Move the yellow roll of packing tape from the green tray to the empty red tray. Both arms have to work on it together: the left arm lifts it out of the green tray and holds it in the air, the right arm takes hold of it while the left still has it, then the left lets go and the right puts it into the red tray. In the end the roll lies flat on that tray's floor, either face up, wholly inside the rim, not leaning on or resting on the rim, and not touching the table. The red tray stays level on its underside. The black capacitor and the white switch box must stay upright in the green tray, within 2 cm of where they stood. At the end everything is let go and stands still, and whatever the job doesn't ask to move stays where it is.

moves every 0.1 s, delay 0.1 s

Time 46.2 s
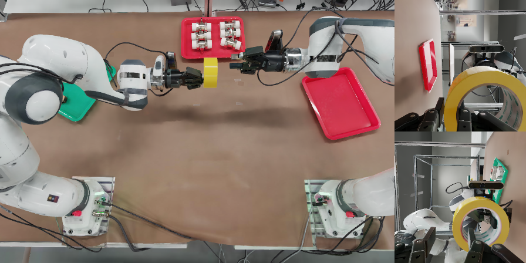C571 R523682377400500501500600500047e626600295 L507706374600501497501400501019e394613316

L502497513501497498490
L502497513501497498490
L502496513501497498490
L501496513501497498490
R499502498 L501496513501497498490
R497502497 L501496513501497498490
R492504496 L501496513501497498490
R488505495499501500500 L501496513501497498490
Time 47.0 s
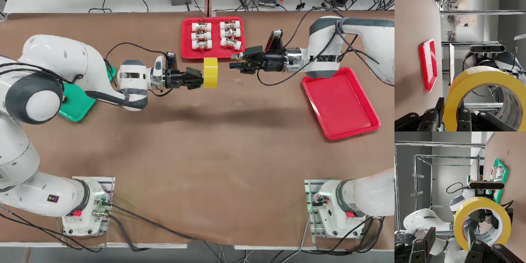C571 R523682376400500501500600500047e625600294 L507706374600501497501400501019e394613316

R482506494 L501497511501497499490
R478507493500501501500 L501499508
R475507495500501502500 L501501504
R474507497 L501501502
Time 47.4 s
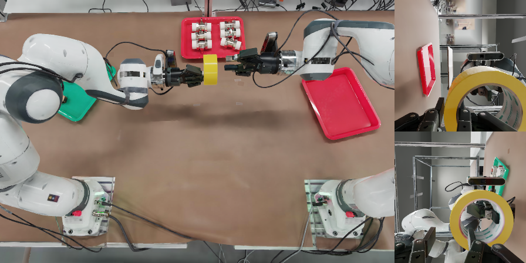C571 R518682374400500502500600499047e624600294 L507705377600500499500400500019e393614317

R480508501
R481508504
R482507508
R481506509
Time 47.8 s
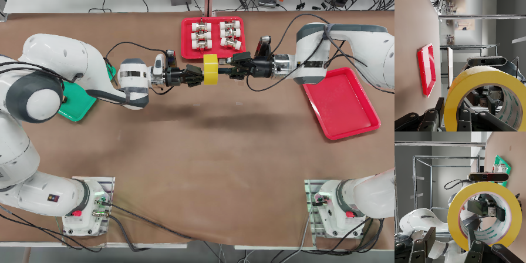C571 R512682372400500503500600499047e623600294 L507705377600500500500400500019e393614317

R483505509
R481505508 L502500498
R479504506 L503499497
R477504505 L504499496
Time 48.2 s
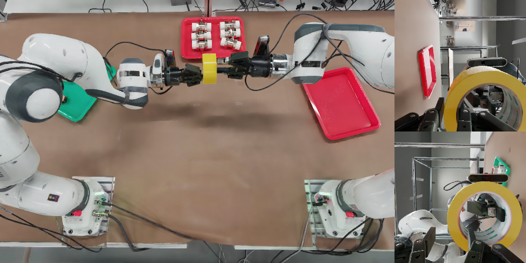C571 R511683373400500504500600499047e622601294 L506706379600500501500400500019e393614317

R476503505 L505499495
R475503504 L506498494
R474503503 L507498493
R475503502 L507498492
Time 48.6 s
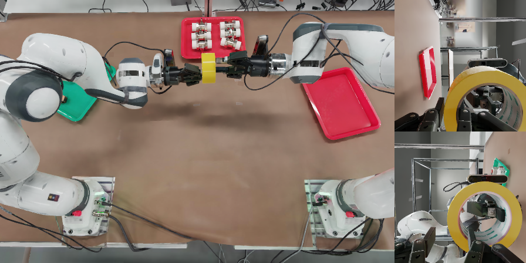C571 R510683374400501505501600499047e622601295 L506706379600500501500400500019e393614317

R476503501501498503500 L508498492
R478502500500498503489 L507498493
R484503503500499502489 L503500497
R491503507501499502489
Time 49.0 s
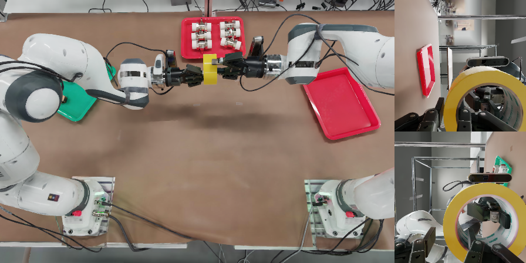C571 R506683373400500504500600498042e620601296 L508705377600499500499400500019e393614317

R492501507 L499502501
R492500507 L499502501
R493501507 L498502501
R493501507 L498502501
R493501507 L498502501
R493501507 L498502501
R493501507 L498502501
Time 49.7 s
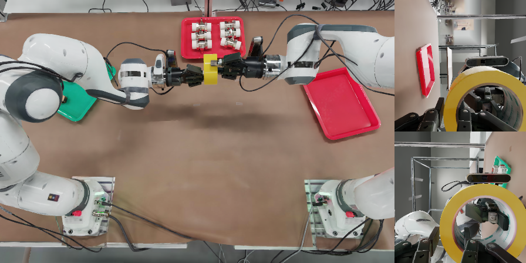C571 R506683373400500504500600499036e620602296 L508705377600499500499400500019e393614317

R493501506500499502464 L499502500
R496502504500499502464
R498502501500500501465
R500500499500500501474
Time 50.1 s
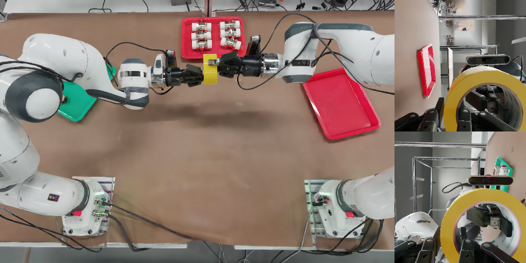C571 R504684375400499504499600500026e619603298 L507706378600500500500400500019e393614317

R500499499499500501474 L501499498
R500499498498499501474 L501499498
L501498498
R500499498 L501498498
